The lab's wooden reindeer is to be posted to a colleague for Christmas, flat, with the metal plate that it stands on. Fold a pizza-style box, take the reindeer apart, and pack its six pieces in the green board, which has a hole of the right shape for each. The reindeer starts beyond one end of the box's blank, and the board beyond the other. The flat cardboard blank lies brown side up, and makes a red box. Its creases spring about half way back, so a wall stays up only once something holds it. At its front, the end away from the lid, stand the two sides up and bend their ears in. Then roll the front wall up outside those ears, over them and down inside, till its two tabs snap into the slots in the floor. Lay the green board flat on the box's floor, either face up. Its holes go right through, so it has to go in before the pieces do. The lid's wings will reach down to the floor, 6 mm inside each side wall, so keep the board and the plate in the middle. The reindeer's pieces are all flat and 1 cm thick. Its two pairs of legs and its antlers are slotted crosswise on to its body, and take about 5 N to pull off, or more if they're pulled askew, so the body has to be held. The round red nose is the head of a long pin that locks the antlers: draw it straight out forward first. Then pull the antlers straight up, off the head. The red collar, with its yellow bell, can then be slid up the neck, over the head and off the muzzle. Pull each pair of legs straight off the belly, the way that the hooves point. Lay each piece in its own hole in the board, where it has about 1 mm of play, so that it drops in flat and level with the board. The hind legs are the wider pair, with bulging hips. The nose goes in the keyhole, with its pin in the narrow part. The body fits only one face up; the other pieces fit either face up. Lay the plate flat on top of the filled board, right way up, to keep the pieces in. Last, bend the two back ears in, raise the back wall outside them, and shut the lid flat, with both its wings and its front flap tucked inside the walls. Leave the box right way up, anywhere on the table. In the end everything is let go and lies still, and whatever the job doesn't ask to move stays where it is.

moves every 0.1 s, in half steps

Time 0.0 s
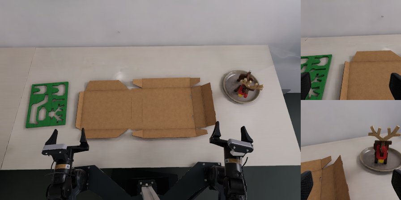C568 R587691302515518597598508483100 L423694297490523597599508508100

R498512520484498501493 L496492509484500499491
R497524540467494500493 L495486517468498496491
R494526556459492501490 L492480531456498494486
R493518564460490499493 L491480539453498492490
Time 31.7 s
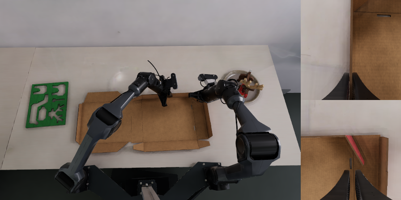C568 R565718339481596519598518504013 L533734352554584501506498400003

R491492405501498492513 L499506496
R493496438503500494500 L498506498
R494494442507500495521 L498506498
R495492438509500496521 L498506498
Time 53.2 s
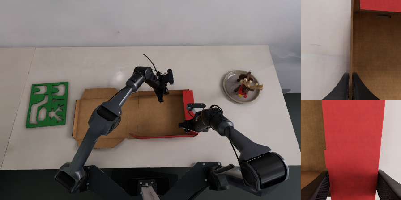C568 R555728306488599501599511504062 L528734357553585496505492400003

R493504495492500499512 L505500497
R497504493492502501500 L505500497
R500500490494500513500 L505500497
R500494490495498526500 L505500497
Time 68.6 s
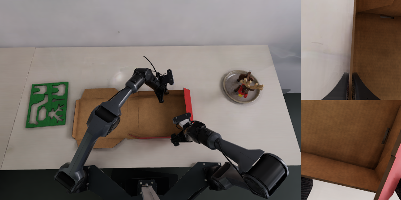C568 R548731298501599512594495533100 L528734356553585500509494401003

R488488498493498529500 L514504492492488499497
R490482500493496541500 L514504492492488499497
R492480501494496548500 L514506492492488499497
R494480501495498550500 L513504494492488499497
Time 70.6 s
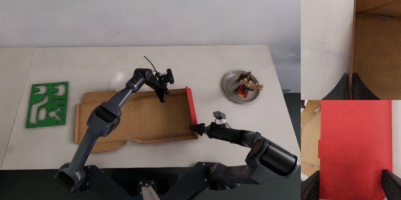C568 R558724307425557534562578507073 L528734357553585501514492401003

R474486477497522530500 L512504490
R476490477494518523481 L512504490
R476494477490516521481 L512504490
R468494476486506512484 L512506488
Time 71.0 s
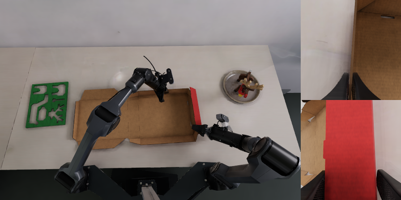C568 R561727308431558542566575503059 L528734358552585502512495401004

R450482473484498509492 L517506483492496497497
R444478472479494504493 L517504483492494497497
R444478472477492502494 L517506483492494499497
R445482468475490502493 L517506483490494498497
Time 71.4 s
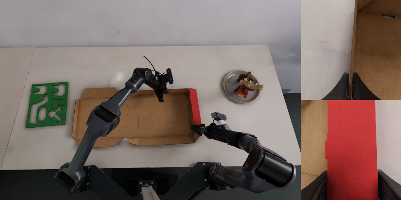C568 R560728308439570537576565503055 L527734358552585502511496401004

R447484466475488502504 L518506481490492498497
R449488467474488499500 L518504481490492498497
R451490467474488497500 L520504481491492496497
R453494467475490493500 L520506481490492498497
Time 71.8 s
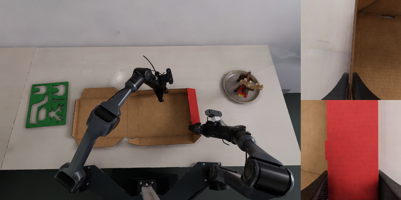C568 R558729308448580529584553504054 L527734358552585503511496401004

R457496468473492491500 L520506479490492498497
R461500469472492489490 L520504479488492498497
R465502469472494489490 L520504477489494496497
R469506468470496486490 L522506478489494496497
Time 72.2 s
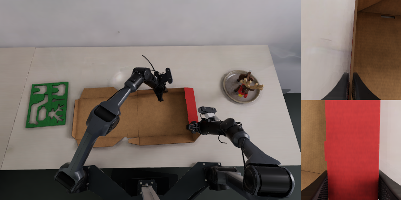C568 R556729309459589522591540506054 L526734359552585503512496401004

R473510467469498482490 L525506474490494498497
R477514468469500480490 L525504472490496498497
R483520469467500478490 L527506472489496496497
R489522470468502476490 L528504470489496496497
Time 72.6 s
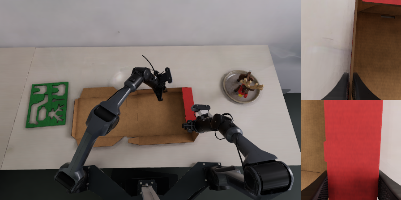C568 R554729309472595514596527507054 L526734360552585504513497401004

R493524470468504472490 L528506470488496498497
R497528471469506470490 L528506470488496498497
R503528474469506468490 L528504468489496496497
R504526476476508477490 L530504471489496496497
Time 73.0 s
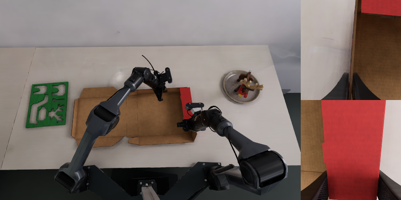C568 R553730309487599505599513507054 L526734360552585504513497401004

R508524477482508487490 L528506470489496496497
R510522477485508493490 L528506470488496498497
R510522477487508496490 L528504470488496498497
R510522477487508496490 L528504468489496496497
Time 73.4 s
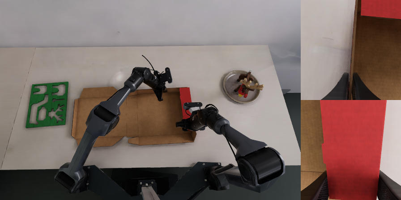C568 R553730309490599503599510507053 L526734360552585504513497401004

R510524477487508496490 L530504471489496496497
R510522477489508496490 L530506471489496496497
R510522477489508496490 L528506468488496498497
R510522477489508496490 L528504470488496498497
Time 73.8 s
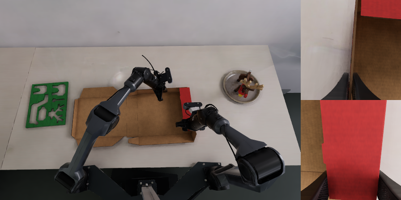C568 R553730309490599503599510507053 L526734360552585504513497401004

R512524478487508496490 L528504470489496496497
R512524478486508498490 L530504471489496496497
R510524477486508498490 L530506471489496496497
R512524478489508496490 L528506468488496498497
R500500500500500500490 L500500500500500500497
hold
R501506496 L503500496
R503506496 L503500496
R503506496498502500505 L503500496
R503506496 L505500497
R503506496496502499508 L503500496
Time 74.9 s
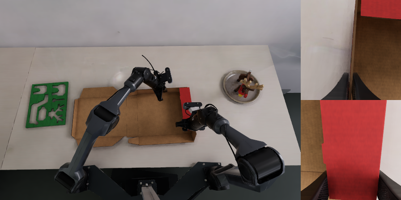C568 R553730309490599503599510507054 L526734360552585504513497401004

R503506496 L505500497
R503506496 L503500496
R503506496 L505500497
R503506496 L505500497
R503506496 L505500497
R503506494 L503500496
R503506494 L505500495
R503506494 L505500497
R503506494 L505500497
R503506494498502500514 L505500495
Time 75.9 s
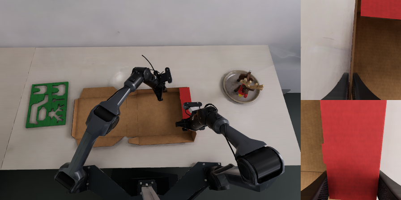C568 R552730309490599503599510507057 L526734360552585504513497401004

R503506496 L505500497
R503506492496500499494 L505500497
R507506485492500497487 L503500496
R507504483492500497493 L503500496
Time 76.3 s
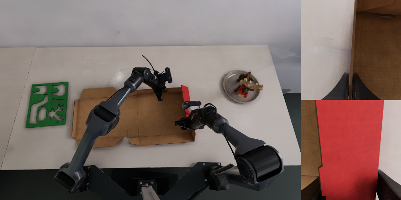C568 R552730310489599505599510507055 L526734360552585504513497401004

R507504483492502497500 L503500496
R507504483492502497500 L503500496
R507504483492502497500 L503500496
R507504483492502499500 L503500496
R507504483492502499500 L503500496
R507504483494502497500 L503500496
R509504483494502497500 L503500496
R507504483492502499500 L503500496
R507504483492502499500 L503500496
R507504483494502499500 L503500496
R509504483494502499500 L503500496
R507504483492502499500 L503500496
R507504483492502499500 L503500496
R507504483494502499500 L503500496
R507504483492502499500 L503500496
R509504483492502499500 L503500496
R507504483494502499500 L503500496
R507504483494502499500
R509504483492502499500
R507504483492502499500
R507504483494502499500
R520500489497504493512 L503500492
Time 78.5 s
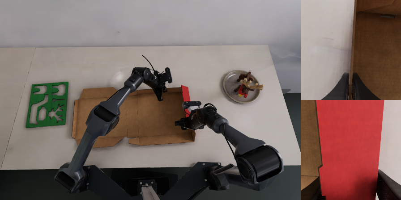C568 R552730310490599505599510507058 L526734360552585504513497401003

R531498495502504488512 L502500488
R540494501505506485512 L502498486
R546490504507506483506 L500498488
R548486506510504488500 L500498488
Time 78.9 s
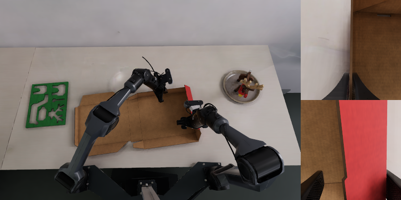C568 R556729312496599509600504506072 L526734358553585503515495401003

R548482506512504490500 L498496487
R546482502511504494500 L498496487504506501498
R545486496509504496500 L498494489504506501498
R542490491505504497500 L498494489504508503498
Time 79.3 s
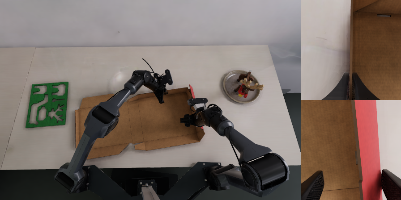C568 R559726316497598518600502505072 L527734356553585504517495402003

R533496486 L497494493504508503498
R531498485499502496500 L497494493504508503498
R531498485501502494500 L495494493504508503498
R535498486 L496494491504508503498
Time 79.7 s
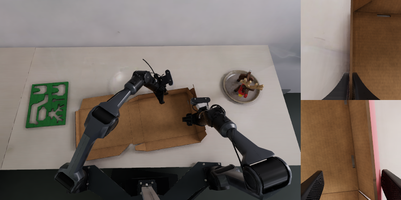C568 R561725317497598522600502505072 L527734356553585504517494402003

R535496486501502496500 L496494491506508503498
R533498486501502496500 L495494493506510503498
R526502482 L495494495506510503498
R522506480497502495500 L494492497506510501498
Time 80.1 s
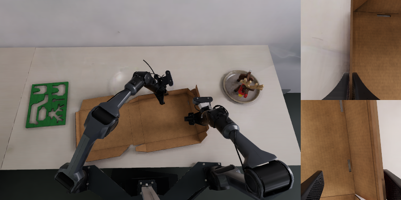C568 R563723318496597525600502505072 L527734355553585504517494402003

R520506477495502495500 L492492497506510501498
R520506479495502495500 L494492499506510503498
R520506479492502497500 L494494501506510503498
R520506479492502497500 L494492501506510501498
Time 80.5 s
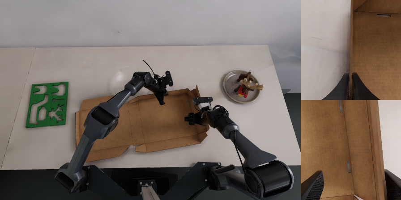C568 R564723318497597525600502506072 L527734355553585504517494402003

R518506479494502497500 L494492501506510503498
R518506479494502497500 L494492501506510503498
R518506479494502497500 L494492501506510503498
R518506479494504497500 L494492501506510501498
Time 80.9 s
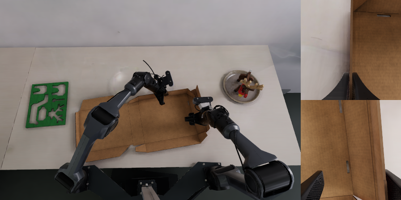C568 R564723318497597525600502507072 L527734355553585504517494402003

R518506477492504497500 L494492501506510501498
R516506477492504497500 L494492501506510503498
R516506477492504497500 L494494501506510503498
R531506487496498491500 L494492501506510503498
R554504508498486479500 L494492501506510501498
R566502516499480473500 L494492501506510501498
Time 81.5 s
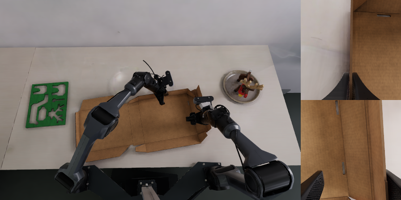C568 R566723320500597526599498510072 L527734355553585504517494402003

R553504509498486477500 L494494501506510503498
R536506494496494487500 L494494501506510503498
R525508486493500493500 L494492501506510501498
R521510483493502495500 L494492501506510503498
